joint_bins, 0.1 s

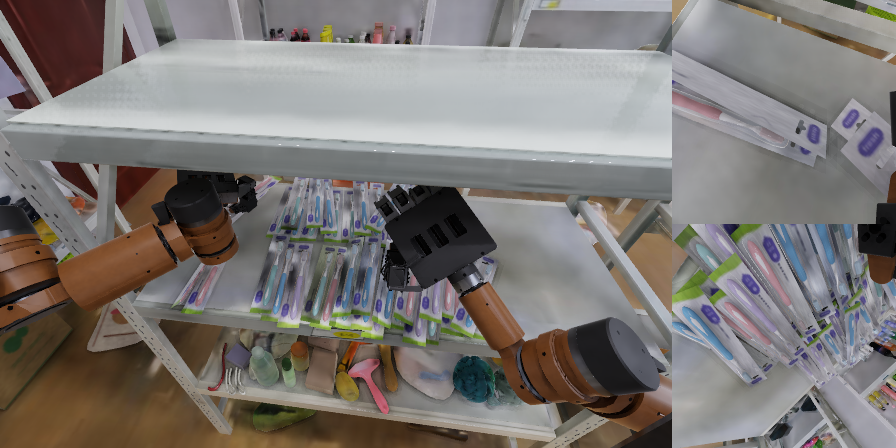R joints 103 -95 41 114 92 46 38, 544 -172 168, 62 -8 -78, -76 19 -62, 44, tips -96 -75 148, -100 -121 152, -76 -137 148, -37 -90 43, -18 -109 36. L joints -145 -83 -45 61 44 -75 109, 806 227 50, 11 1 -99, 63 77 8, 0, tips -101 84 139, -92 106 136, -44 74 90, -36 90 43, -18 109 35. Torso joints 613. Base. Head -6 42. Camera 94 -6 605, 74 -7 -67, -10 -99 -1

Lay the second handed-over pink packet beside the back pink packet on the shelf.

128 128 128 128 128 128 128 75 128 128 128 128 128 128 128 128 128 128 128 128 128 128 128 128 125 127 120 132 132 122 0 128 128 128 128 128 128 128 128 128 128 128 128 128 128 128 128 128 128 128 128 128
